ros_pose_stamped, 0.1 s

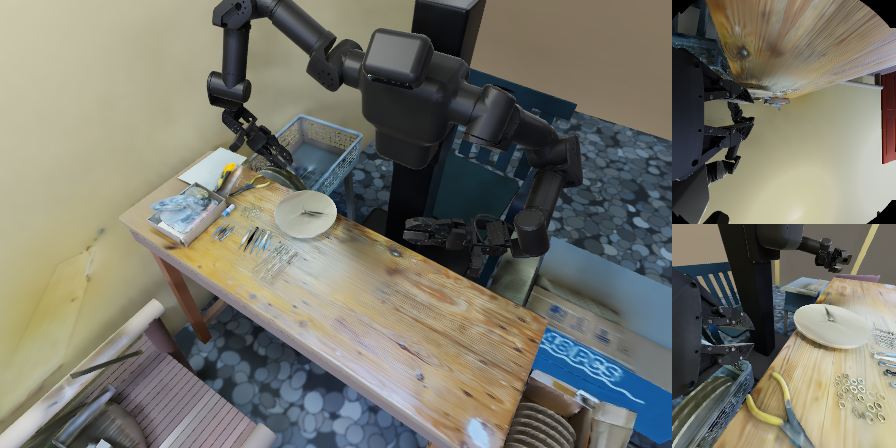R 106 -385 361, -21 70 -69, 34 -61 -72, 29. L 205 144 448, 46 -89 1, -1 0 100, 40. Camera 950 409 1343, -54 -37 -75, -56 83 0
right_pose: {position: {x: 0.1064, y: -0.3852, z: 0.3612}, orientation: {x: -0.896, y: -0.201, z: 0.026, w: 0.395}}
right_gripper: {position: 0.0285}
left_pose: {position: {x: 0.2052, y: 0.1436, z: 0.4484}, orientation: {x: 0.685, y: 0.166, z: 0.170, w: 0.689}}
left_gripper: {position: 0.0399}

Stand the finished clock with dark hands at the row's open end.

right_pose: {position: {x: 0.1245, y: -0.3696, z: 0.3724}, orientation: {x: -0.891, y: -0.128, z: 0.004, w: 0.436}}
right_gripper: {position: 0.0289}
left_pose: {position: {x: 0.2053, y: 0.1436, z: 0.4485}, orientation: {x: 0.685, y: 0.166, z: 0.170, w: 0.688}}
left_gripper: {position: 0.0400}
